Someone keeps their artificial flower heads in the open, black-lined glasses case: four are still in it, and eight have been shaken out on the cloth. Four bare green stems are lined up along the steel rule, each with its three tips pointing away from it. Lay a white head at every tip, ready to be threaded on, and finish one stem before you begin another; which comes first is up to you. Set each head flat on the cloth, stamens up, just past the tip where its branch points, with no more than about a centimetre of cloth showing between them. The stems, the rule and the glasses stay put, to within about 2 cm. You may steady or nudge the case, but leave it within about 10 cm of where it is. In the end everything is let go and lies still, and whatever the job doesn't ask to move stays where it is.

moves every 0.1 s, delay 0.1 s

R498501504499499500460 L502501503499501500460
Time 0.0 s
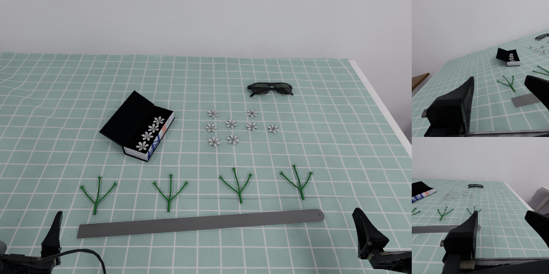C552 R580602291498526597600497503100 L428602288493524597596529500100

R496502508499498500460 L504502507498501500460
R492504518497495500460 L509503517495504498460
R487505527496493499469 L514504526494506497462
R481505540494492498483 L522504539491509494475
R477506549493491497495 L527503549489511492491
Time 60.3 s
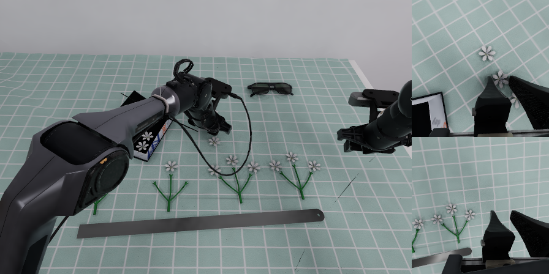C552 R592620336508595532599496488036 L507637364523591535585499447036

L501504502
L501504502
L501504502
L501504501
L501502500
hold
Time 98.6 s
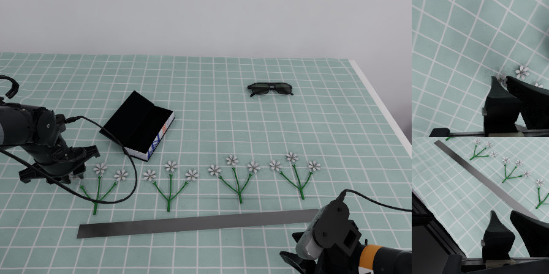C552 R540618280455579541568501573036 L428632320492598516588500547022

hold
hold
L500499501500500500490
L500507501
L500514502500500500504
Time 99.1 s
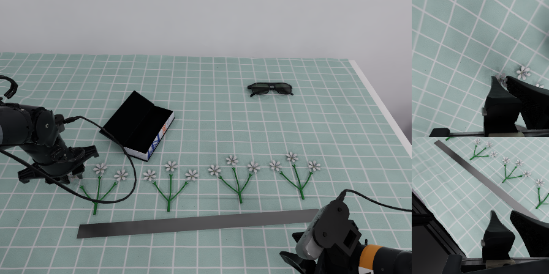C552 R540618280455579541568501573036 L427632320492598516588500547022

L500516502
L500515500
L499509499
L499504499
L499502499
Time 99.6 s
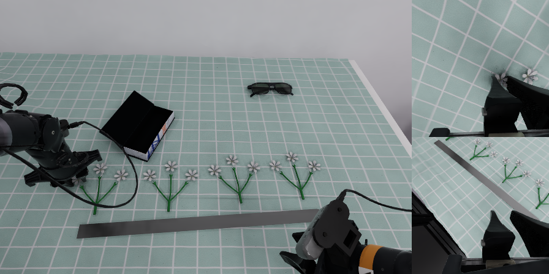C552 R540618280455579541568501573036 L427637321492598516588499547022

hold
hold
L499501499500500500490
L500494499502500500515
L500487500504500500515
L498472498506502501510
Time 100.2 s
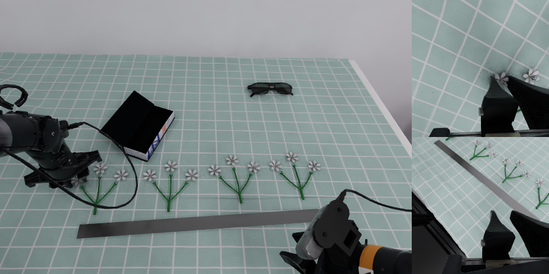C552 R540618280455579541568501573036 L427637321492598516588499547030

L496461496507503502500
L485461491504511503500
L476466485499519504500
L470472482500520505500
L471473482503517504500
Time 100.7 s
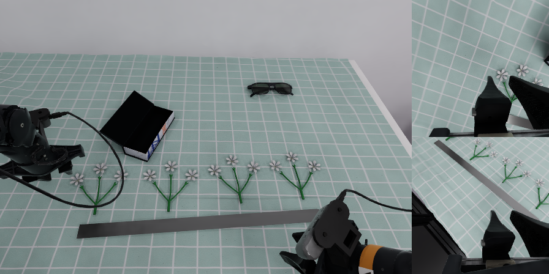C552 R540618280455579541568501573036 L421624318490597523594501535036

L478481486504509502500
L484491487502503501500
L493497491
L499497496
L502496499
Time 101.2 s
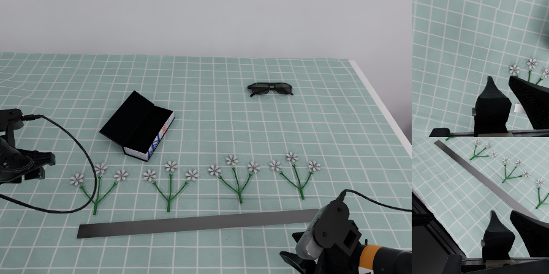C552 R540618280455579541568501573036 L412620314489596527597504526036

L503496500
L503496500
L503496500
L502497499
L502499499
hold
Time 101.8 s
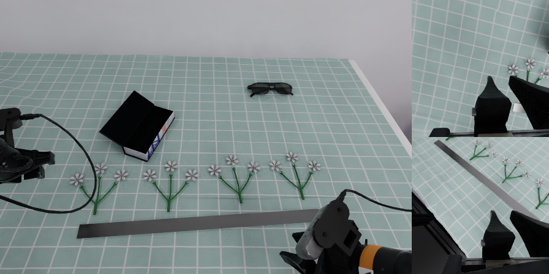C552 R540618280455579541568501573036 L413619314490595528597503526036

hold
hold
hold
hold
hold
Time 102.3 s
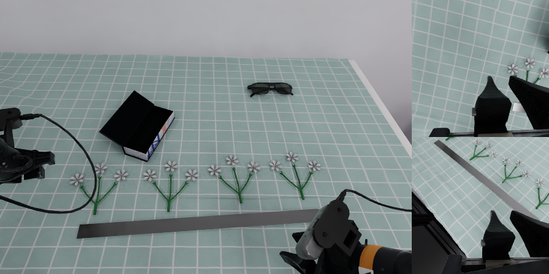C552 R540618280455579541568501573036 L413619314490595528597503526036

hold
hold
hold
hold
hold
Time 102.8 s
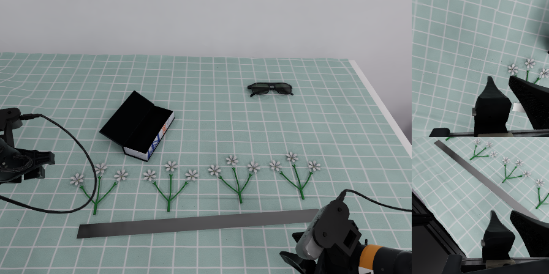C552 R540618280455579541568501573036 L413619314490595528597503526036

hold
hold
hold
hold
hold
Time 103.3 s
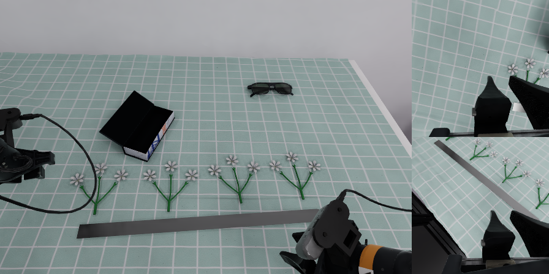C552 R540618280455579541568501573036 L413619313490596528597503526036

done
